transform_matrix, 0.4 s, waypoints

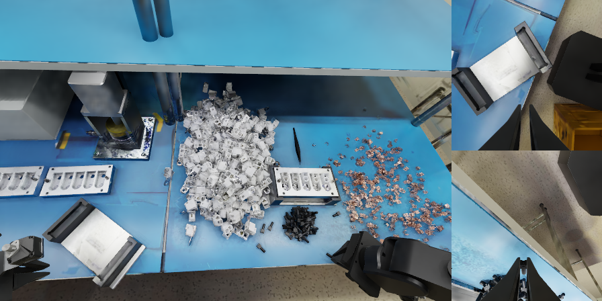R 438 -373 26, 12 18 -98, -76 64 2, 7. L 452 205 133, 11 -32 -94, -94 -34 0, 9. Camera 432 -68 553, 50 -10 -86, -7 -99 8
right matrix: -0.634 -0.764 0.117 0.438 -0.744 0.645 0.175 -0.373 -0.209 0.024 -0.978 0.026; gripper: 0.007
left matrix: 0.325 -0.939 0.114 0.452 -0.882 -0.344 -0.323 0.205 0.342 0.005 -0.940 0.133; gripper: 0.009

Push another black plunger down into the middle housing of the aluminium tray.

right matrix: -0.971 -0.200 0.134 0.436 -0.176 0.970 0.170 -0.375 -0.164 0.141 -0.976 0.030; gripper: 0.002
left matrix: 0.326 -0.938 0.114 0.452 -0.882 -0.346 -0.322 0.205 0.341 0.004 -0.940 0.133
